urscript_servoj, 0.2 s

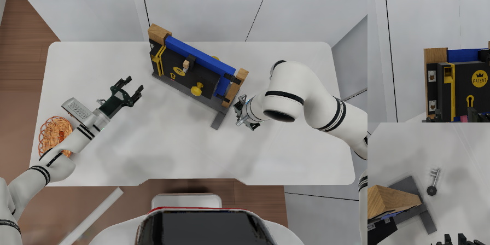R joints 59 85 -117 -103 63 105 123, 334 -166 210, 17 -5 -98, -80 -59 -11, 14. L joints -23 -92 154 43 139 -55 160, 462 172 168, 77 -63 -12, -63 -78 2, 46. Camera 147 19 872, 25 -1 -97, -2 -100 1
servoj([1.0249, 1.4897, -2.0459, -1.7977, 1.1005, 1.8391, 2.1461]) # right
rq_move(194) # right
servoj([-0.3984, -1.6143, 2.6828, 0.7581, 2.4296, -0.9663, 2.7979]) # left
rq_move(61) # left

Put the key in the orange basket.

servoj([0.9203, 1.4759, -2.0489, -1.7165, 1.0398, 1.7334, 2.0951]) # right
